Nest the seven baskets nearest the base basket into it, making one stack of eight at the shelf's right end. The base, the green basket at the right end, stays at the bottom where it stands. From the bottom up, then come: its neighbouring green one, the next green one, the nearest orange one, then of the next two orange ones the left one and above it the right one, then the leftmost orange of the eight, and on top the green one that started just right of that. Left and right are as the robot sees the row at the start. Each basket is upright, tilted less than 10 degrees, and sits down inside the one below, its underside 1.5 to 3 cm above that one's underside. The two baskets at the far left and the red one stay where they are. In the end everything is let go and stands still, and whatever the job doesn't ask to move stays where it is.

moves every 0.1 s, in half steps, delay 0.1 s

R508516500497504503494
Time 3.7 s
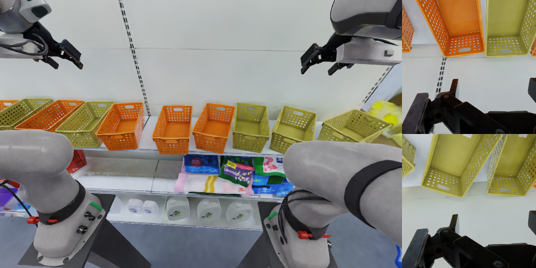C543 R596559392501588547400498505088e575517244 L382559403504587549400501505088e389518253

R518532501493506504494
R529550500487512509484
R539560502483516510490
R545566504480520513479
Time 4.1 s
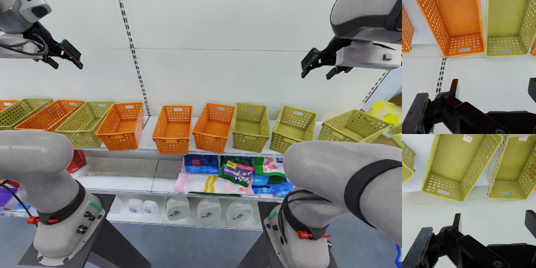C543 R598564392499590544400496507078e575516245 L382559403504587549400501505088e389518253

R546566507478524513488
R545566508475526514478
R545562510473526515488
R546558513472528517481
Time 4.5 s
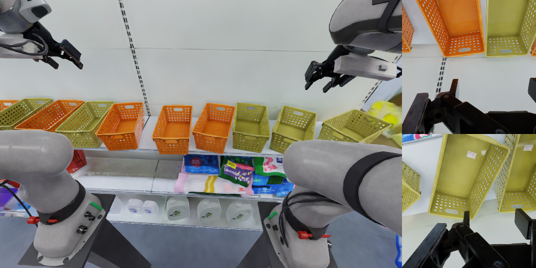C543 R603573391498593536402491516061e575511251 L382559403504587549400501505088e389518253

R546556513472528517491
R544556512472528519490
R543558510470528519500
R541558509470526519500
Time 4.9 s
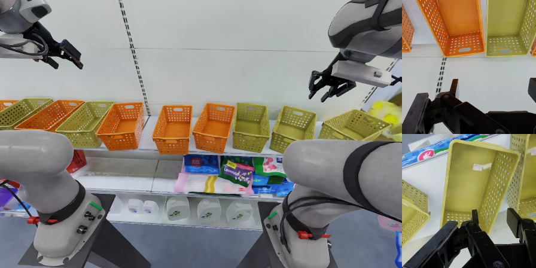C543 R609584391494597523406487530041e576502263 L382559403504587549400501505088e389518253

R539554509472524517500
R531538509480518513500
R527532508482516512500
R521526506485514510500
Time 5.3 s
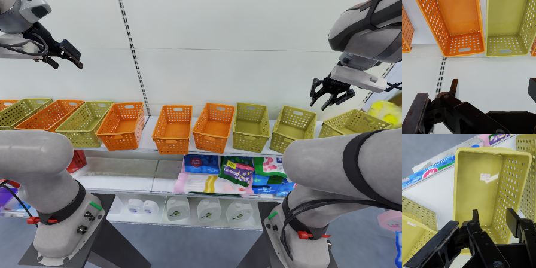C543 R614592391489599512410485541040e579496275 L382559403504587549400501505088e389518253

R519522505487514509500
R517518505489514509500
R513510504492510508500
R512508503494510507500
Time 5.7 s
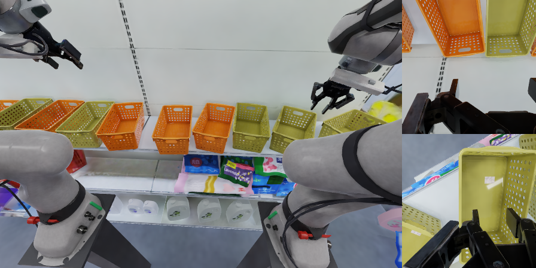C543 R617597392487599508412485545040e580494282 L382559403504587549400501505088e389518253

R511508505494508507500
R511510505494508507500
R511512505494508507500
R513512506494508507500
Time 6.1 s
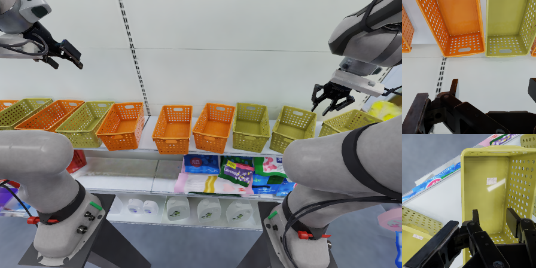C543 R618599391485599506414484548040e581493284 L382559403504587549400501505088e389518253

R510508507495506505500
R509502507497506503500
R504498507
R502496507
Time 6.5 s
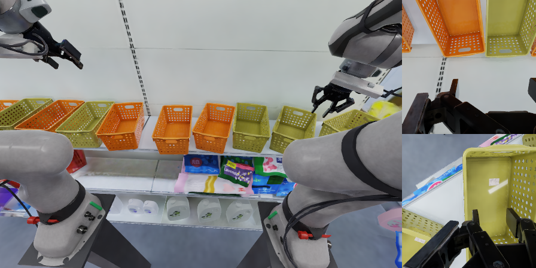C543 R619600391485599504414484549040e581493287 L382559403504587549400501505088e389518253

R502494507
R502494507
R503496505
hold
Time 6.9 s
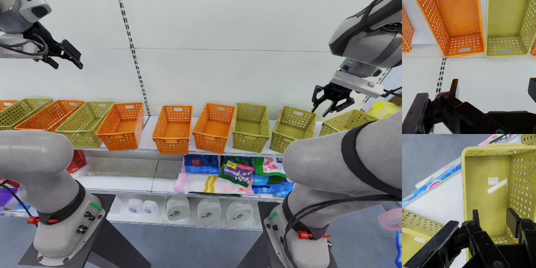C543 R619600392484599505415484550040e581493287 L382559403504587549400501505088e389518253

hold
hold
hold
hold
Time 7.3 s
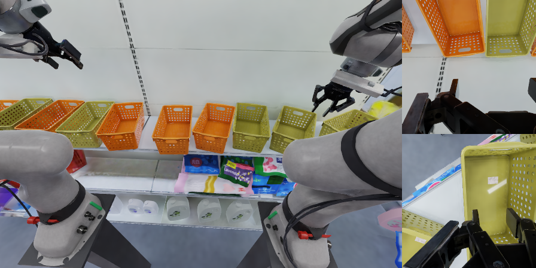C543 R620600392483599504416483551040e582492288 L382559403504587549400501505088e389518253

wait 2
R512510508
R527522514
R542536522
R554550532
R559562535
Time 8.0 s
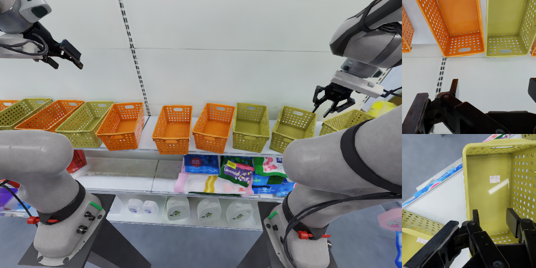C543 R622602393483598504417484553040e582492292 L382559403504587549400501505088e389518253

R559568535
R551572533502494499500
R541574530502494499500
R526578526502494499500
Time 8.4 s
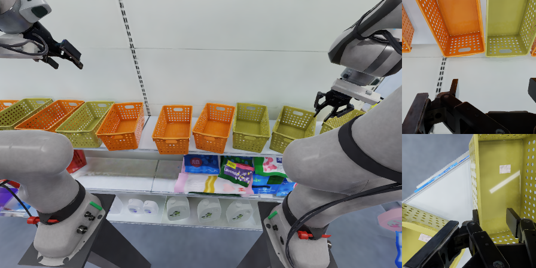C543 R628610396483598504417483553040e585491302 L382559403504587549400501505088e389518253

R515578521502494499500
R505576518503492497500
R500572515503492497500
R499558510505492497500
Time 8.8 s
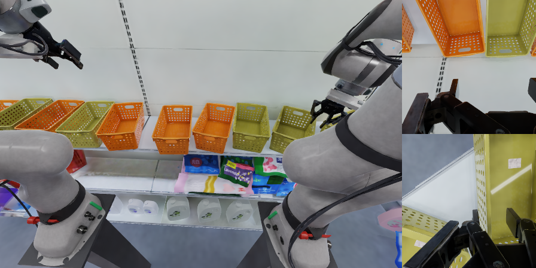C543 R630622399482598503417483554040e587492314 L382559403504587549400501505088e389518253

R498546506505494497500
R499530502505494497500
R500518500505494497500
R500508500507494496460
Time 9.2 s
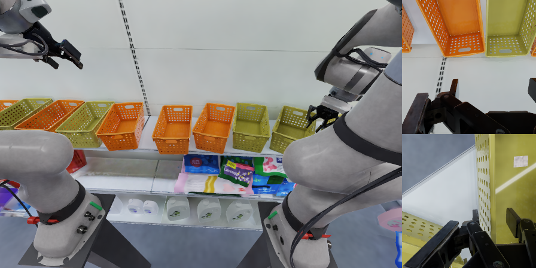C543 R630629400482598502417484553040e588493320 L382559403504587549400501505088e389518253

R500504500507494496460
R500504500507494498461
R499504498507494498476
R499504498507494498492
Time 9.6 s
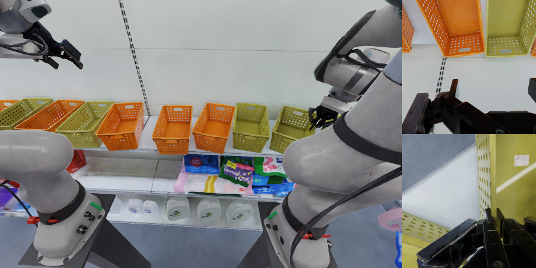C543 R630629401482598502417484553006e588493321 L382559403504587549400501505088e389518253

R499504496505496497500
R497504495
R495502495
R495502495
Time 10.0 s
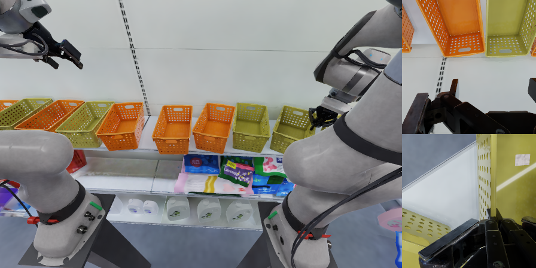C543 R630629401483598504416484551004e588493321 L382559403504587549400501505088e389518253

R496502493
R496502493
R496502493
R494480490
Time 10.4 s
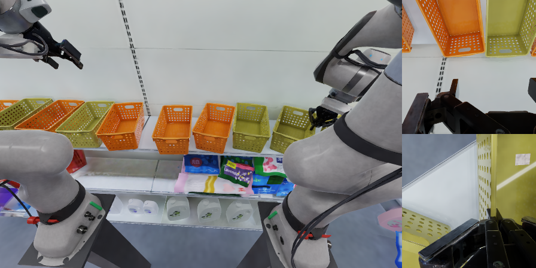C543 R630629401483599504416484551004e588493320 L382559403504587549400501505088e389518253

R491458487
R489414480
R487370478
R489334474
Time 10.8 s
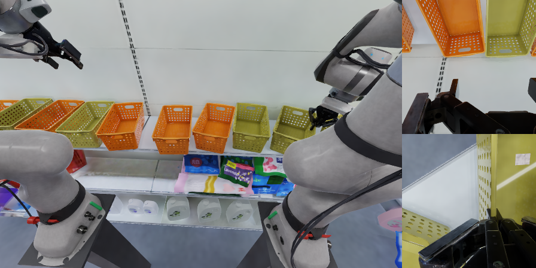C543 R629627400483599504415484550004e588492316 L382559403504587549400501505088e389518253

R495358480
R501352475501508498497
R518368472497514495497
R533372472495522495497
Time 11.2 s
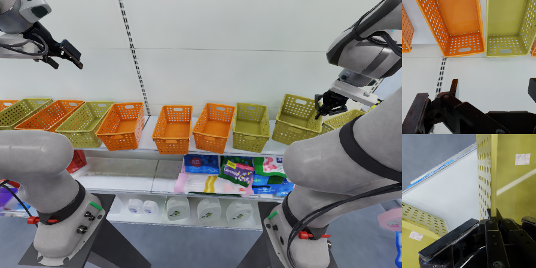C543 R626611398481598506415481549004e586491302 L382559403504587549400501505088e389518253

R556392476495526495497
R572412479494530492497
R586436480492532492497
R593452480491534493497
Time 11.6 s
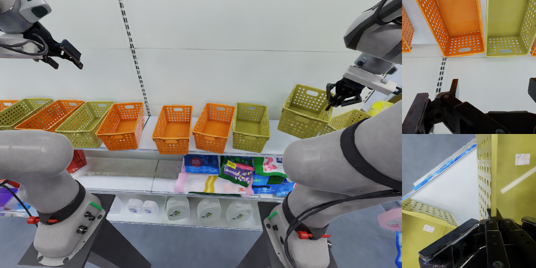C543 R631597396482598509420480557004e584492293 L382559403504587549400501505088e389518253

R597462481491534493497
R600468482489536495497
R604474485487536494497
R605478488487536494497
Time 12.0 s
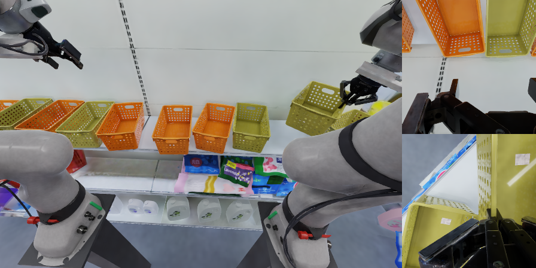C543 R640594394483598512428479566004e584492293 L382559403504587549400501505088e389518253

R613480490487538494497
R618482493489538495497
R618482495489538495497
R602482499491532495497
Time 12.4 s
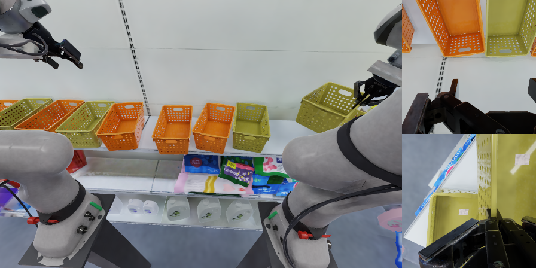C543 R654593391487598513440482578004e586491298 L382559403504587549400501505088e389518253

R588482504493528496497
R575482508494524498497
R566480510494520498497
R561480511494518498497
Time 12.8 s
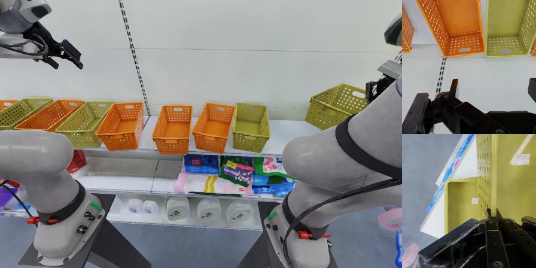C543 R663593390489599512447484583004e588491303 L382559403504587549400501505088e389518253

R549480510496516499497
R543480508496514499497
R540480507496512499497
R542480507496512499497
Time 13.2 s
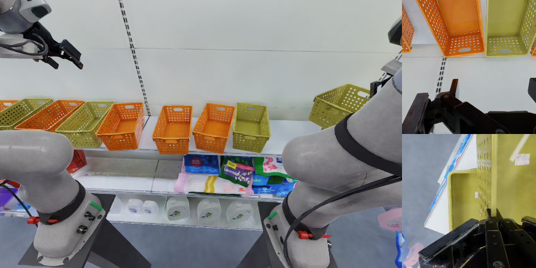C543 R668593391490599512450484585004e589492306 L382559403504587549400501505088e389518253

R543480508496510499497
R544480506496510499497
R540482507496508501497
R534482505496508501497
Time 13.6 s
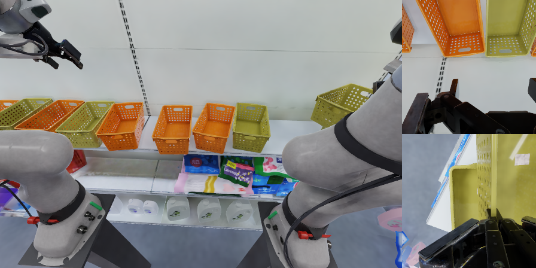C543 R671593391491599513452484586004e590492308 L382559403504587549400501505088e389518253

R528482506496506501497
R524480505496506501497
R522480504498506501497
R520478503
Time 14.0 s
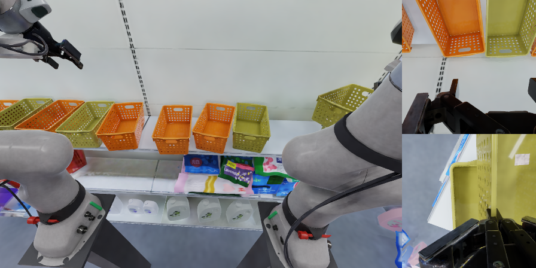C543 R672593391491599512453485587004e591492309 L382559403504587549400501505088e389518253

R518480503
R513486504
R507492504
R501498504
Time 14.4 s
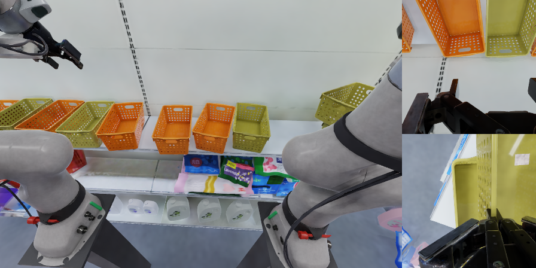C543 R675591391491599512454485588004e591492311 L382559403504587549400501505088e389518253

hold
R496500501
hold
hold
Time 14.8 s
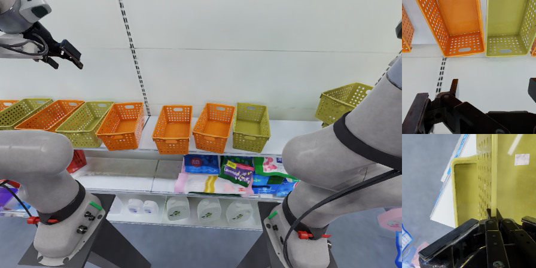C543 R675591392491599511455486588004e591492312 L382559403504587549400501505088e389518253

R499498498
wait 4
R516498500
R535500501
R555502503
R573508506
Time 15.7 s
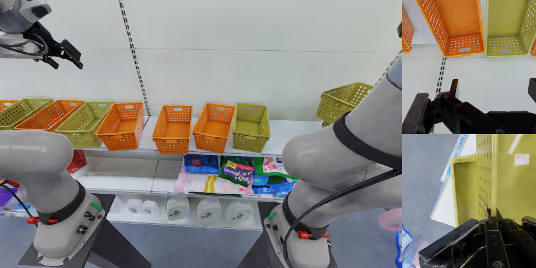C543 R676590392491599512456485589004e592492313 L382559403504587549400501505088e389518253

R585516507496498499497
R591524509
R589534510494496498497
R587540510496496499497
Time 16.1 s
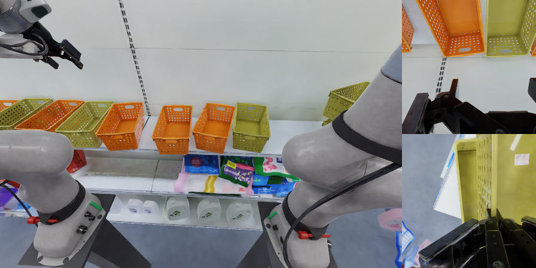C543 R686591392491599513458484589004e595494319 L382559403504587549400501505088e389518253

R569554505496494499497
R554564500496494499497
R536572498496494499497
R525576499499494498497
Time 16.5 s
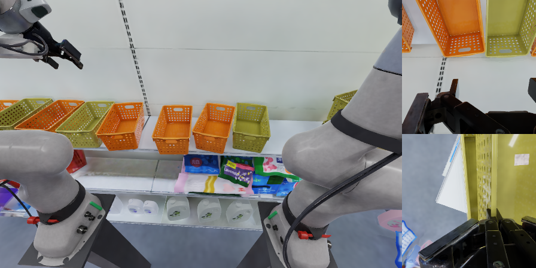C543 R693598393490599512459485590004e600498328 L382559403504587549400501505088e389518253

R521578498499494496497
R518580497501494496497
R514582494501494496497
R512582493501494496497
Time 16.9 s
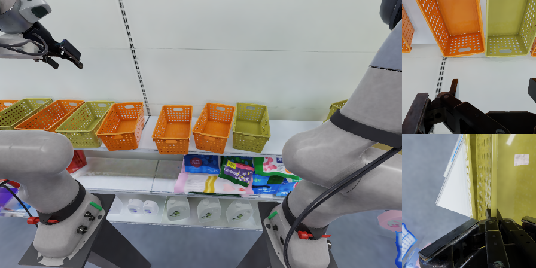C543 R695609393489599511459486590004e603500333 L382559403504587549400501505088e389518253

R510572493501494496497
R510564494502494494497
R509546496502494494497
R509532496502494494497
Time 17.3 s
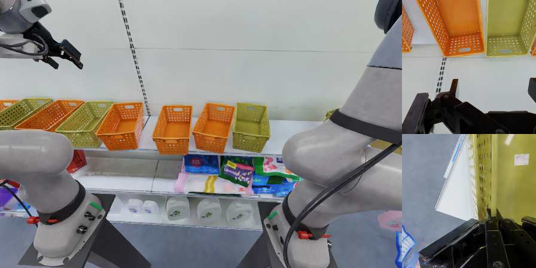C543 R695618392489599510459486590004e605503337 L382559403504587549400501505088e389518253

R509518496501494496531
R509510496503494497531
R509508496503494497531
R509508496503494497518
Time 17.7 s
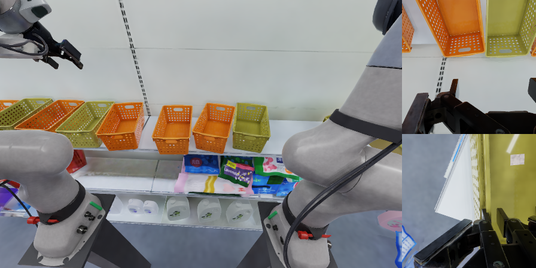C543 R695620392489599510459486590016e606503338 L382559403504587549400501505088e389518253

R509508496501494496506
R507508498501496496500
R505510497
R501510498
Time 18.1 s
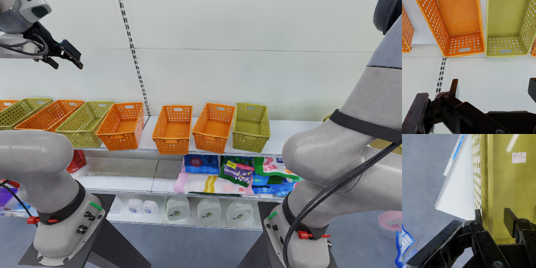C543 R696620392490599511457486589034e606503338 L382559403504587549400501505088e389518253

R501508498
R500504500
hold
hold
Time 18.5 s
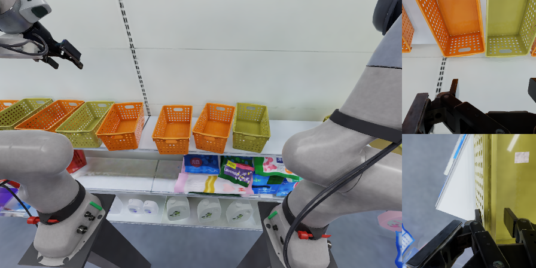C543 R696622392491599511456486589034e606504338 L382559403504587549400501505088e389518253

R500474500 L512514501496498501495
R502450499 L527528501493498502495
R497420495 L539542502488496505486
R490396491500498500500 L546548505484494504491
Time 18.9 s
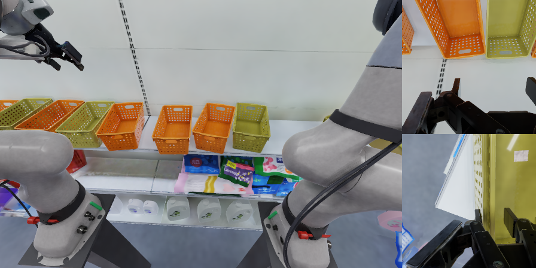C543 R697620393491599512456486589034e606503337 L383561403503588547400501505083e389518253

R483394485 L543542508484494504491
R459396482495496503500 L545540508484492504489
R440404483493494502500 L545540508482492503490
R433420486493494502500 L543536508483492501490
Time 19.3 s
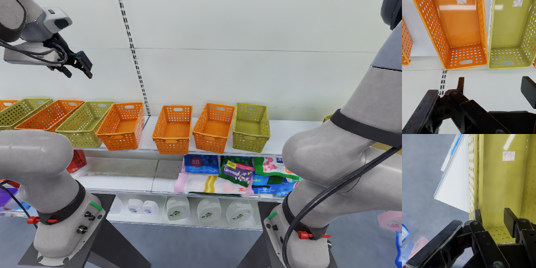C543 R696608393491599513453484587034e603500332 L388568403498591541400497502069e391514256

R423432487493494502500 L550540508481492503489
R413442484493492502500 L556542507476492504490
R408456481493492502500 L562546509472490505482
R402464481495490503500 L566550508469488506491
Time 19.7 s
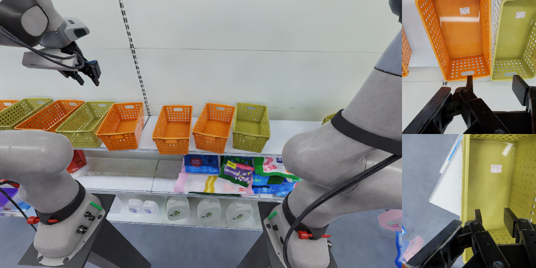C543 R688599395490599512448484584034e598496325 L393575403494594533400494499054e392510262

R399472482495490503500 L566550510467488505486
R397478482495488503500 L566552510467488505494
R393482483493486502500 L570556511465488505495
R388486483494486500500 L572560512465486505500
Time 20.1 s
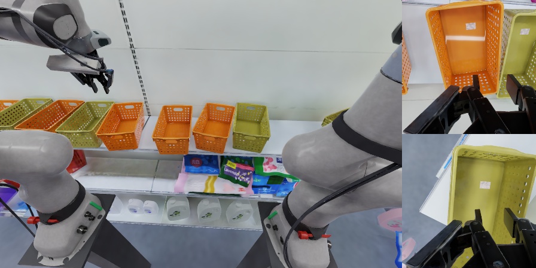C543 R676596395488599512442484580034e594493318 L401583404487597519401488495040e395502273

R384488484494484500500 L576564511463486506500
R407488482496488499500 L559550510472488505500
R416490483496488499500 L555546511474488503500
R420492480496490499500 L549542511476488504500
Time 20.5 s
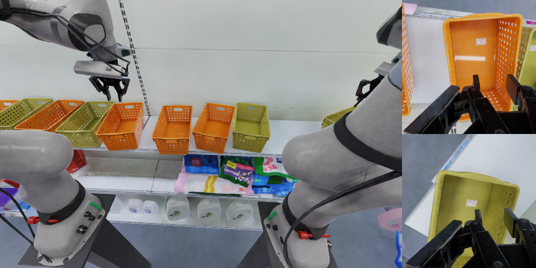C543 R662596396486598510435483574034e590492311 L411593404483598504402484493040e397495288

R417494483497488497500 L545538508480490505500
R413494484497486497505 L543536508482492505500
R406494486497484497505 L529524506489494503500
R399494489497482495505 L515510506493494502500
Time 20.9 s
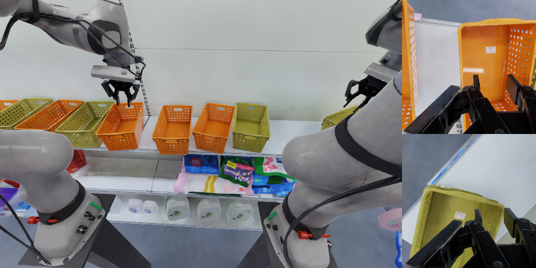C543 R652597396484598508430483569035e587491306 L416599405482598496402482491040e398493298

R396496488497480495500 L503498505495496503500
R419494486499486496500 L499492504
R421494486499486496500 L497492503
R419494486499486496500 L499492502
